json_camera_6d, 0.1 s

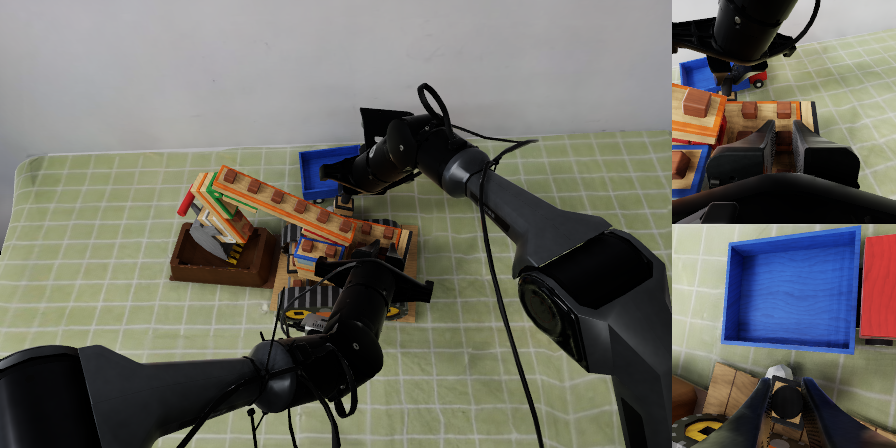R 22 -61 787, -36 19 92, 93 0 36, 18. L 64 38 662, 26 -43 86, 96 21 -19, 13. Camera 711, -5 -54 -84
{"right": {"position": [0.022, -0.061, 0.787], "rotation": [-0.072, -0.982, 0.177, 0.932, -0.003, 0.362], "gripper": 0.018}, "left": {"position": [0.064, 0.038, 0.662], "rotation": [0.099, -0.876, -0.471, 0.961, 0.207, -0.185], "gripper": 0.013}}

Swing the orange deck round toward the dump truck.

{"right": {"position": [0.033, -0.055, 0.790], "rotation": [-0.225, -0.966, 0.130, 0.907, -0.158, 0.390], "gripper": 0.003}, "left": {"position": [0.064, 0.038, 0.662], "rotation": [0.099, -0.876, -0.471, 0.960, 0.208, -0.185], "gripper": 0.000}}
